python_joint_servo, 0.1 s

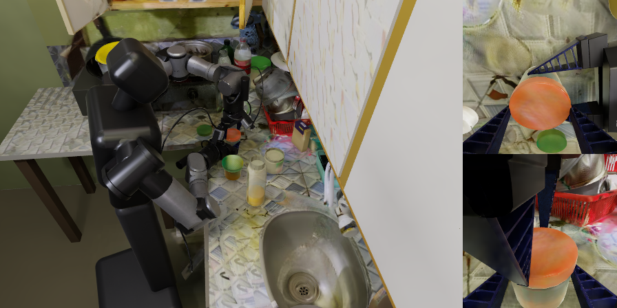R joints -39 -22 71 -100 46 45 -6, 427 131 41, 81 57 -12, 58 -82 0, 74. L joints -91 49 -72 -82 91 88 102, 428 132 74, 1 0 -100, -93 -37 -1, 79. Camera 14 -867 986, 27 67 -69, 92 -38 -1
right.servo_j([-0.683, -0.376, 1.242, -1.750, 0.804, 0.793, -0.104])
right.gripper.move(0.074)
left.servo_j([-1.586, 0.854, -1.264, -1.437, 1.583, 1.536, 1.786])
left.gripper.move(0.079)

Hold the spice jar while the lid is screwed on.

right.servo_j([-0.685, -0.378, 1.241, -1.749, 0.802, 0.783, -0.103])
right.gripper.move(0.103)
left.servo_j([-1.587, 0.851, -1.265, -1.440, 1.582, 1.536, 1.788])
left.gripper.move(0.091)
